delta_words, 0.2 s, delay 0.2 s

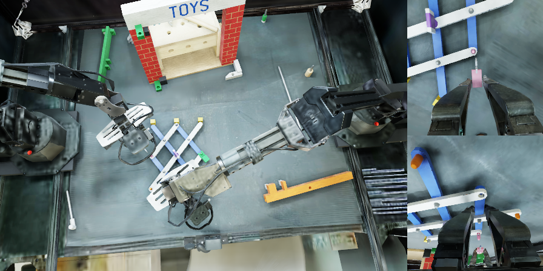R -103 797 137, -20 95 23, -77 0 -64, 13. L -192 769 239, 20 95 -25, -77 0 -64, 13. Camera 818, -1 95 32, 100 1 0

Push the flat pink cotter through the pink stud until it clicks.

R right 0 close 7 L right 2 down 9 near 1 tipaway 0 close 13
